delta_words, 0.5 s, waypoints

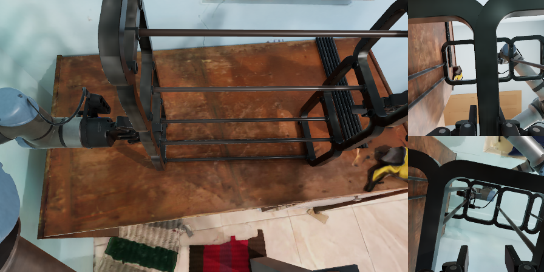R 402 496 284, -100 2 -5, -1 -98 -22, 42. L -89 569 246, 100 -1 7, -1 -100 -5, 20. Camera 728, 5 93 38, 100 -5 0

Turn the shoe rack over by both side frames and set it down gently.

R left 5 up 72 away 28 tipnear 13 ccw 11 open 1 L right 0 close 20
